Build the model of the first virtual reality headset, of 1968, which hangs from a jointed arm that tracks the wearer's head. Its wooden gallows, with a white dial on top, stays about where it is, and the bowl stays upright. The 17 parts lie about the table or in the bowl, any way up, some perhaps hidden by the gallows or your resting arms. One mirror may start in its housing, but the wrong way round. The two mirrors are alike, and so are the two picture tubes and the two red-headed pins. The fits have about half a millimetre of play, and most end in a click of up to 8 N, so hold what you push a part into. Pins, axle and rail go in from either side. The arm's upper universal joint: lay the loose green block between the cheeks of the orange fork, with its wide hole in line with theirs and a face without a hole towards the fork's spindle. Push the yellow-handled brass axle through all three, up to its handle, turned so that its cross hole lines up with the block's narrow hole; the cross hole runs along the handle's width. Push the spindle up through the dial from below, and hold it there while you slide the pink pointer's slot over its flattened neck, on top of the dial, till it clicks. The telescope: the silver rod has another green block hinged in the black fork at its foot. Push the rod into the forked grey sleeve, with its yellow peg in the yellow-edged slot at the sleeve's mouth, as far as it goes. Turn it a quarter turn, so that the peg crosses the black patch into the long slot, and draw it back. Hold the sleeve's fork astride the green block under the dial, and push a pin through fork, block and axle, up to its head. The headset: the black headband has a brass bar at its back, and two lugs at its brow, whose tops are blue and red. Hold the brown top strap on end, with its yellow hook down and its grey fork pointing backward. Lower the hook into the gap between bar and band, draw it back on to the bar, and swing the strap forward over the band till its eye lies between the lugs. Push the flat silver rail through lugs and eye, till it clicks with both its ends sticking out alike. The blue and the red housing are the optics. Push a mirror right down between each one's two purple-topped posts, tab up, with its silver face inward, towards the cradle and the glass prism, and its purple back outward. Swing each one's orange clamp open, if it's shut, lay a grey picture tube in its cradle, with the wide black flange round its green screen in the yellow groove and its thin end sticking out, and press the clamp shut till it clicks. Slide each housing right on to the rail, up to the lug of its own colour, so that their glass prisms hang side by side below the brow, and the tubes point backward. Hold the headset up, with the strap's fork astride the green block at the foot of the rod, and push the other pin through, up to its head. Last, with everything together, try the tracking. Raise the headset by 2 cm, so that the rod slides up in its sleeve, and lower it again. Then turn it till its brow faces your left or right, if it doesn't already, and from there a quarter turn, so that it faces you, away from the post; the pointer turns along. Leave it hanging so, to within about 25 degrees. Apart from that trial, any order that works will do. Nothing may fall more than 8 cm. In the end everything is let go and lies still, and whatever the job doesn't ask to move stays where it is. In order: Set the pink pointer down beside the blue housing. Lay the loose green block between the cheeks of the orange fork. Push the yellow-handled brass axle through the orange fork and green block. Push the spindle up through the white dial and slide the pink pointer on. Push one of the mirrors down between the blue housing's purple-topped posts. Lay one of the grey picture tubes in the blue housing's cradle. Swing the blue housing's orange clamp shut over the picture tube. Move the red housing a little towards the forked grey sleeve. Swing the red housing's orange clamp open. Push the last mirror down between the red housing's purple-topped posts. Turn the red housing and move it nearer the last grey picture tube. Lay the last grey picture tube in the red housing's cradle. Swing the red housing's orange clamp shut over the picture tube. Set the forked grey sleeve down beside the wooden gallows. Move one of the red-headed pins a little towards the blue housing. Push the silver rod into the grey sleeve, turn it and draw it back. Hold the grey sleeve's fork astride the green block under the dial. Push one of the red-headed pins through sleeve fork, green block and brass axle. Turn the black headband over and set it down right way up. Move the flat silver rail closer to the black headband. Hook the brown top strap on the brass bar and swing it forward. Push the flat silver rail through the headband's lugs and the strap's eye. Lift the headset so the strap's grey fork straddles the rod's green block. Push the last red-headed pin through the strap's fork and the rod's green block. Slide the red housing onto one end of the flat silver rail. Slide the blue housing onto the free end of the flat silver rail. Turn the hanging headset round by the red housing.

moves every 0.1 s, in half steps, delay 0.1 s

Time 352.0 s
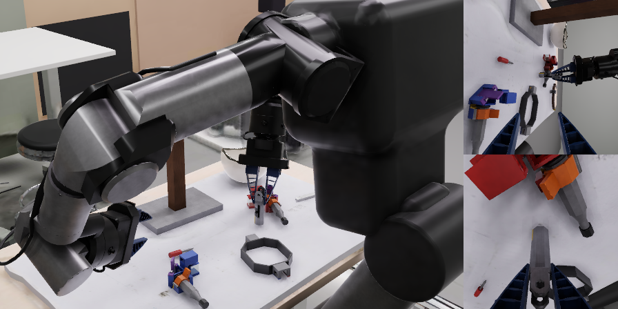C523 R516679586489593464597502476022e582587605 L460656517536536586523407529039e461578433

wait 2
R500504502
R500506502
R500508500
R500510500
R500508498
